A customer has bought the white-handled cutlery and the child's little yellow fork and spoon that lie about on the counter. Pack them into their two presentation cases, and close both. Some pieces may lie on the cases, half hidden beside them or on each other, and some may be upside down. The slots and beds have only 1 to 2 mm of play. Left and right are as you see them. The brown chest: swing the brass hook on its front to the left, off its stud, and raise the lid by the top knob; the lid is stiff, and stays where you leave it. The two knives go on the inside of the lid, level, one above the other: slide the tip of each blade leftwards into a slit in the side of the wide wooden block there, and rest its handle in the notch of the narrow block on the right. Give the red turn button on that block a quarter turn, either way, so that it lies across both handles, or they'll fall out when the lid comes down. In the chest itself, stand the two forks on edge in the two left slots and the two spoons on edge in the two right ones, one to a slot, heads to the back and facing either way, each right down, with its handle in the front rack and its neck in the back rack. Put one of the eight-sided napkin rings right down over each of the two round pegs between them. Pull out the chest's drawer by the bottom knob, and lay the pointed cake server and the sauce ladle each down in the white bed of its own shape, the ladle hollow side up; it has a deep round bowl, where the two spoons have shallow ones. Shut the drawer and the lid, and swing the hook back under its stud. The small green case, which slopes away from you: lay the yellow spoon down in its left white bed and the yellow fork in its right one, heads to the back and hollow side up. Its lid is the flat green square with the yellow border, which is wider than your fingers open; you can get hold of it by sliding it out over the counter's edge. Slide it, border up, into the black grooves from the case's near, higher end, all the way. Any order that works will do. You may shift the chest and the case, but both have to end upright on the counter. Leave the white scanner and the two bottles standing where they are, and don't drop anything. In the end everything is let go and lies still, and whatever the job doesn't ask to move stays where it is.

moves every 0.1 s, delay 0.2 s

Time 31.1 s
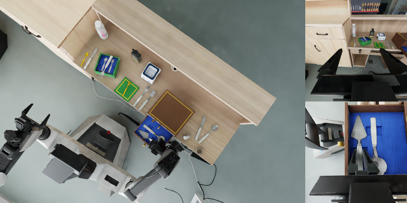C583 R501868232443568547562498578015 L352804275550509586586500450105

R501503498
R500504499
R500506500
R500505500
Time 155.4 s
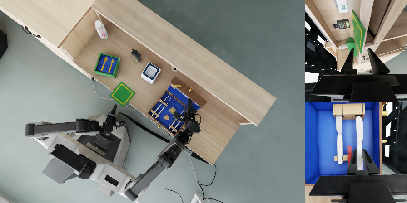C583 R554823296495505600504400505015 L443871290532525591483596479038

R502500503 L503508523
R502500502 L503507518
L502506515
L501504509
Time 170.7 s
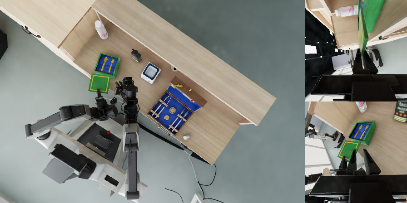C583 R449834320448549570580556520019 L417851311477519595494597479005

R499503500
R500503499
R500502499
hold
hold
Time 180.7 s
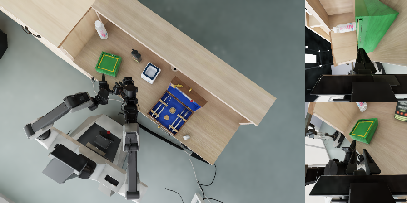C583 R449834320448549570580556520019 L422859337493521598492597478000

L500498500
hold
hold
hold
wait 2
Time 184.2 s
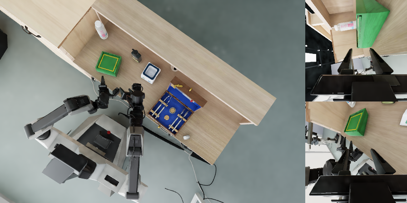C583 R464837307453555568572569494060 L422857330492521597492597478049

R561488457489519513500
R560490456489519515500
R561493454489520516500
R561493455490521516500
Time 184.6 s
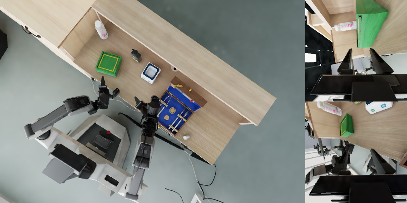C583 R487835290458559569551578464060 L422857330492521597492597478049

R562494455491522515500
R561497455491524517500
R561499455490525519500
R560508454490528523500
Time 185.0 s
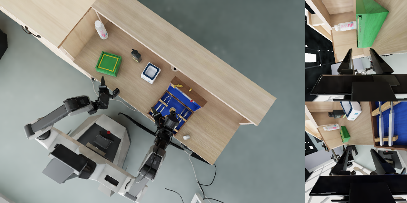C583 R509834273463560571517579442060 L422857330492521597492597478049

R559515454490532527500
R557524454489535530500
R556529455488536531500
R552535456489537534500
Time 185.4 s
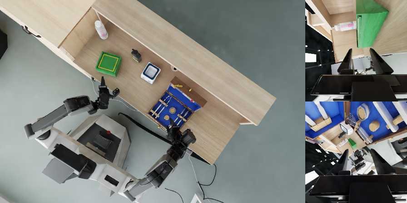C583 R531837256472559576462566435060 L422857330492521597492597478049

R550538457491539536500
R546539460493536533500
R541538462494533532500
R529535472497524523500
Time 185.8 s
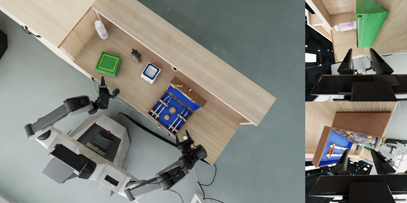C583 R550849241484558580410525464060 L422857330492521597492597478049

R520532481499516514500
R508525490499508508500
R501520495499502503500
R500511499
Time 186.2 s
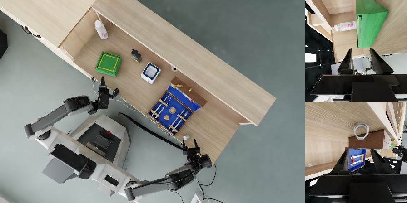C583 R559859234491558581401503487060 L422857330492521597492597478049

R499506500
R500502500
hold
hold
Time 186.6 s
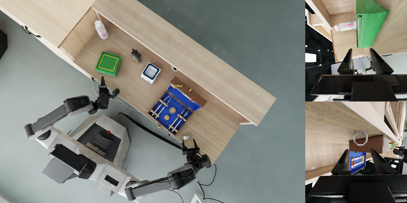C583 R559863233490558581401501488060 L422857330492521597492597478049

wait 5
R497507505
R495513510
R492518511
R491520511
R495517509
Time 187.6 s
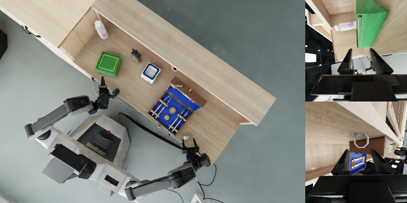C583 R559865235491558581401501488060 L422857330492521597492597478049

R497513507
R499507504
R500503502
R501500501499500500460
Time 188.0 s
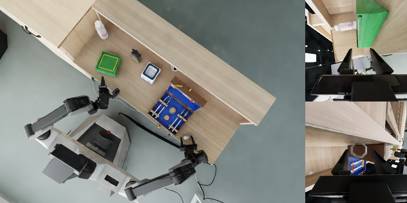C583 R557871238490558581401500488060 L422857330492521597492597478049

R501500501499500500460
R501499501500500500460
R500499501501500499462
R500499501500500500462
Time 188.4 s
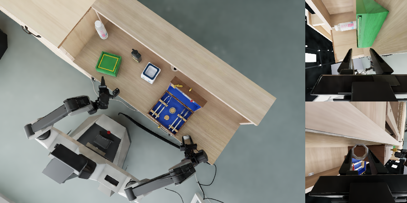C583 R557872238490559580401499488039 L422857330492521597492597478049

R499500500500500500462
R499488501500499499490
R500476501500499498490
R498465505498487480490
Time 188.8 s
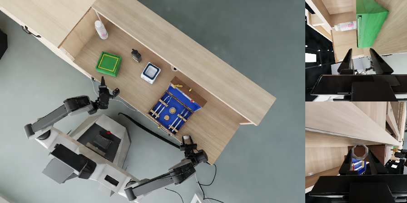C583 R556872238490559580401499488039 L422857330492521597492597478049

R497458510497474462490
R493457515496468457490
R492459516495465456490
R489464518494464457490
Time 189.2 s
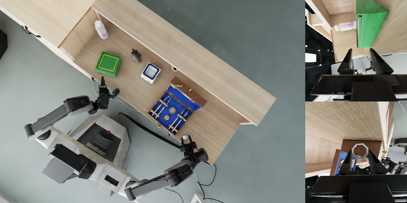C583 R554860240492567574417537457039 L422857330492521597492597478049

R487467520494463458490
R480474523493461460490
R476479526492461461490
R467489532493460461490
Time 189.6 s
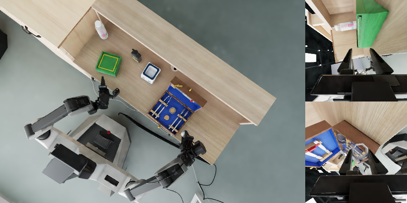C583 R550850246499577563486562423039 L422857330492521597492597478049

R460495537494459462490
R455502538493458463490
R455504538492458464490
R461509531493466472490
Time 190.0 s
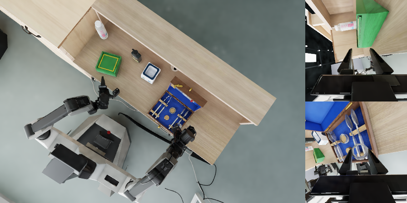C583 R538848259510582557563539433039 L422857330492521597492597478049

R467515525495474479490
R481518512497487489490
R489520503498496499490
R497513499
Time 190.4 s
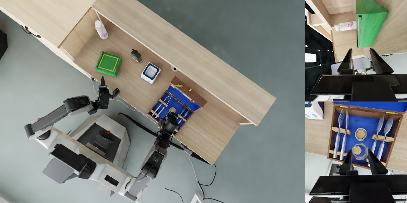C583 R525851269516580558592509461039 L422857330492521597492597478049

R500506499
R501502499
hold
hold
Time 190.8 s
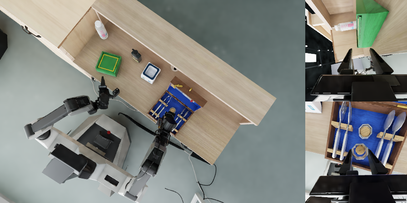C583 R525854269515581557592510461039 L422857330492521597492597478049

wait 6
R500504500500502499490
R501508501500503498490
R499509500
R498509500
R498505500
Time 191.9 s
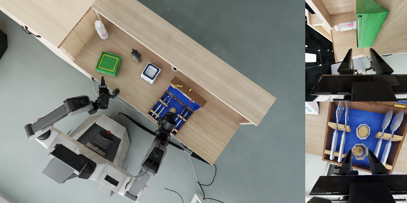C583 R526856269518580557591508459039 L422857330492521597492597478049

R499502500
hold
hold
hold
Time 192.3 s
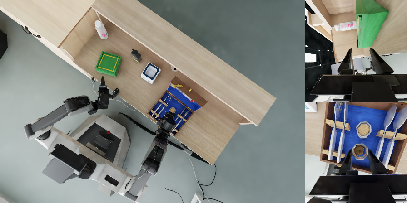C583 R526857269518581556591508459039 L422857330492521597492597478049

hold
R498500502
R497501504
R497501503
R499501502
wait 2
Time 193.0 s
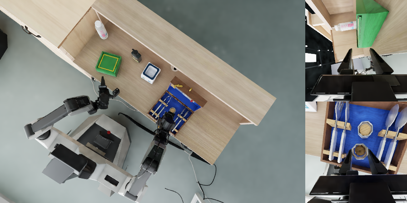C583 R525858269518581556591508459039 L422857330492521597492597478049

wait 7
R499501499
R499503499
R500504499
R500504500
R499508500
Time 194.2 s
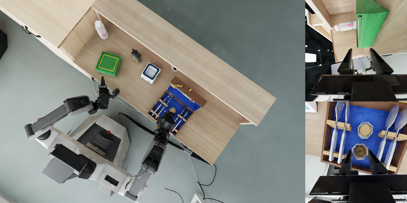C583 R525858269519580556591508459039 L422857330492521597492597478049

R499512499
R498515499
R497518498
R497517498
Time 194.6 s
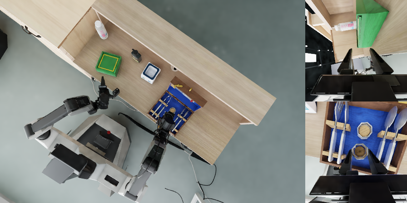C583 R526858269520580557591507458039 L422857330492521597492597478049

R496515497498500502490
R497513497
R496513497498499502490
R496513497498499502490
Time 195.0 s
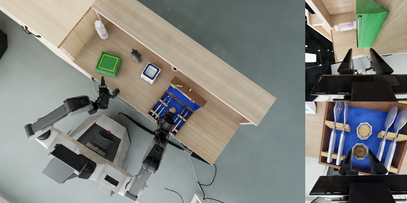C583 R526859270521579558590507458039 L422857330492521597492597478049

R497513498498499502490
R496513498498499502490
R496513497497499502490
R496513496497499502490
R496513497498499502490
R496513497498499502490
R496512497
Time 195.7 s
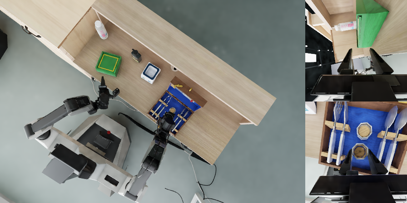C583 R526859270520579558590508458039 L422857330492521597492597478049

R496512497
R496512497
R496512497
R497504498
R497495498
R498490498
R498486499
R497493498
R497501498
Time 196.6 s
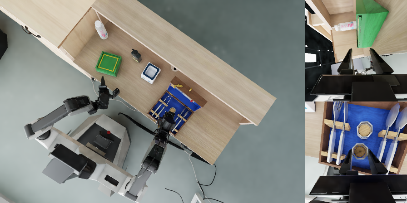C583 R526858269519581556590508458039 L422857330492521597492597478049

R498503498
R498502498
R499501498
R499500499
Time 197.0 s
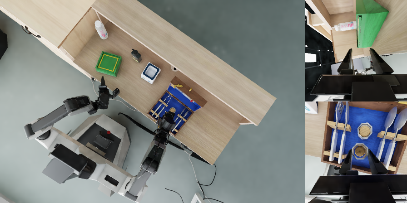C583 R525857269519580557590508458039 L422857330492521597492597478049

hold
hold
hold
R499501499
R499501498
R499501499
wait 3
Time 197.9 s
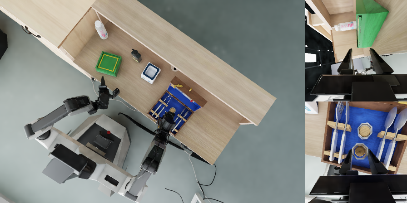C583 R525857269519580557591508458039 L422857330492521597492597478049

R499501498
R499502497
R500503498
R500505498
R501506498
R501507499
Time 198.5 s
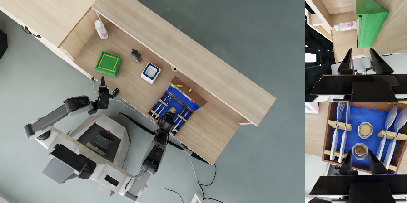C583 R525857269518580557591509459039 L422857330492521597492597478049

R501511499
R500515498
R501518496
R500519494497501501490
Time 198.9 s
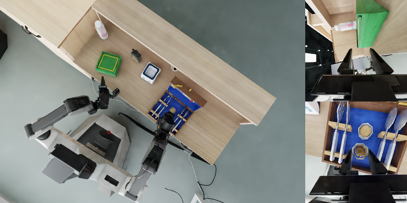C583 R525857270519579559591509459039 L422857330492521597492597478049

R499513496
R499508496
R499506496
R499506496
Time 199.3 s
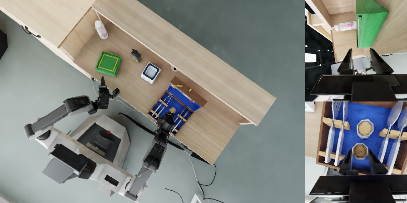C583 R526861269519579558591508459039 L422857330492521597492597478049

R499506496
R499505497
R499504497
R499504497
R499504497
R499504497
R499504497
R499503498
R499503498
R499503498
R499503498
R499503498
R499503498
R499503498
R499503498
R499503498499500501514
R499503498499500501512
R500502499500500500510
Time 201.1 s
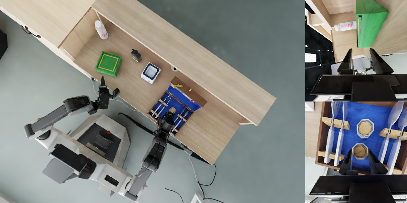C583 R525862269519580557591508458040 L422857330492521597492597478049

R500500500500500500500
R500500500
hold
hold
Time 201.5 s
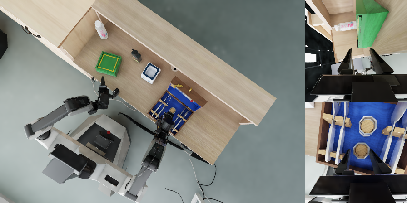C583 R524862269518580557591508459050 L422857330492521597492597478049

R502494499
R502488499
R503486499
R506483502503501499500
R507475505504501498500
R506466507505501497500
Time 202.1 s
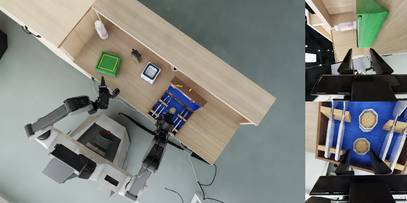C583 R523862266516584552591508459050 L422857330492521597492597478049

R509462510507501496500
R511460514509500495500
R511467515509500495500
R511474516509501495500
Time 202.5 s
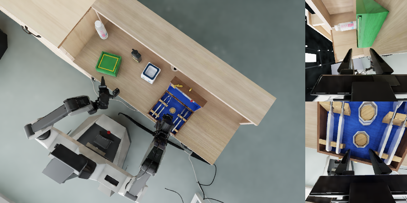C583 R521859262514586548591509459050 L422857330492521597492597478049

R510478515509501496500
R510479515508500496500
R510479515508500496500
R510479514508501496500
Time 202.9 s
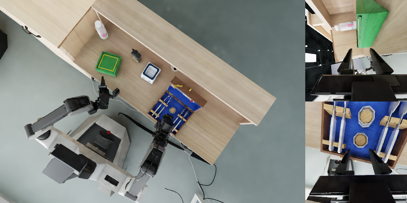C583 R522857263515586549591508459050 L422857330492521597492597478049

R507484511506500497500
R504491506504500498500
R502496503
R501498501
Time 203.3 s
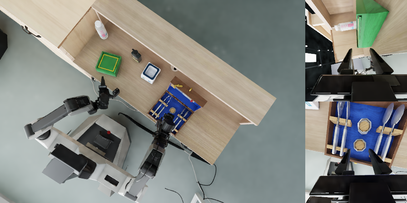C583 R524852266518582555591508459050 L422857330492521597492597478049

hold
hold
R503490504501501499476
R506480507502502499476
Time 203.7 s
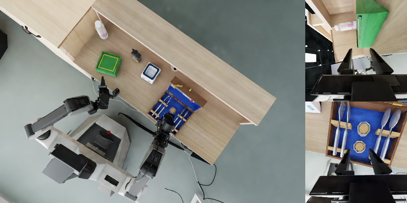C583 R524852266518581555591508459050 L422857330492521597492597478049

R512457517506503495487
R516441524509504492500
R518429528511505491500
R518426528511505491500
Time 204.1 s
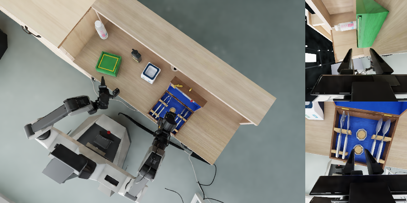C583 R528840271524578558589506455027 L422857330492521597492597478049

R520428530511505490500
R521433532512505490500
R527451539515507489500
R533467546516508487500
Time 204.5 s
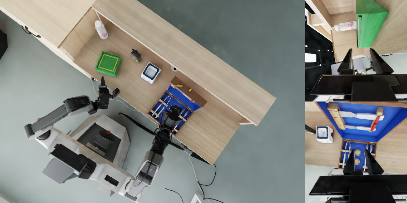C583 R537812282538564566586502449027 L422857330492521597492597478049

R530493543513508489500
R524509537510507491500
R516514526505504494500
R510512518502502496500
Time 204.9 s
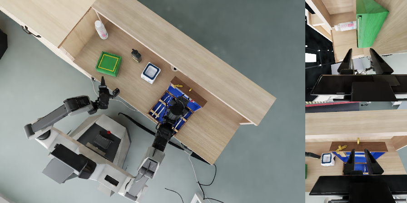C583 R549799297556540573579501439027 L422857330492521597492597478049

R504508509
R500505504
R499503502
R499501502
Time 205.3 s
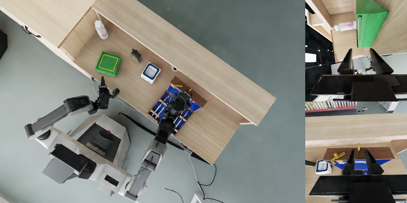C583 R552802301558537573578499438027 L422857330492521597492597478049

hold
hold
hold
hold
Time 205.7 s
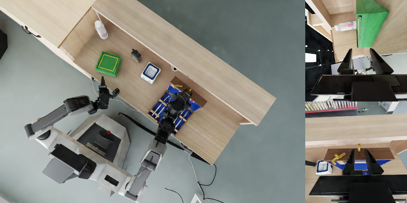C583 R551802302558536573578499438027 L422857330492521597492597478049

hold
R505504504
R510506507
R511509510
R512511512
R510510510
